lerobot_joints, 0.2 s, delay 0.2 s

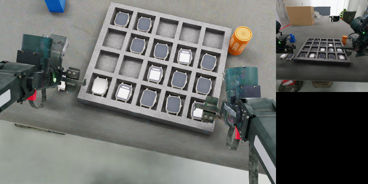R joints 12 118 81 -32 5 15, 442 -164 50, 30 -1 -95, 4 100 0, 52. L joints -1 115 69 -16 1 3, 454 270 48, 44 -2 -90, 2 100 -2, 50. Camera 178 1 803, 34 8 -94, 22 -97 0
{"right_j1.pos": 12.2, "right_j2.pos": 118.4, "right_j3.pos": 80.7, "right_j4.pos": -32.2, "right_j5.pos": 4.7, "right_j6.pos": 14.8, "right_grip.pos": 59, "left_j1.pos": -0.6, "left_j2.pos": 115.4, "left_j3.pos": 69.4, "left_j4.pos": -16.4, "left_j5.pos": 1.3, "left_j6.pos": 3.4, "left_grip.pos": 58}

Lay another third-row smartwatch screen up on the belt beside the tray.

{"right_j1.pos": 12.2, "right_j2.pos": 119.2, "right_j3.pos": 80.5, "right_j4.pos": -31.1, "right_j5.pos": 4.7, "right_j6.pos": 14.4, "right_grip.pos": 59, "left_j1.pos": -5.5, "left_j2.pos": 117.7, "left_j3.pos": 80.1, "left_j4.pos": -25.2, "left_j5.pos": -1.0, "left_j6.pos": -0.4, "left_grip.pos": 46}
